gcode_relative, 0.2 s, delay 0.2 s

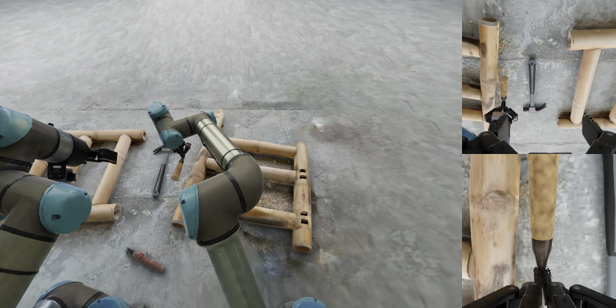R 677 183 115, 12 -12 -99, 12 99 -10, 4. L 381 338 421, 49 1 -87, -2 100 1, 88. Camera -55 -69 935, 67 1 -75, 0 -100 -1

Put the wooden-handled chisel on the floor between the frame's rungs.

T1 G91 G1 X12.1 Y-34.7 Z0.4 A0.5 B-0.5 C-7.5 S0.2
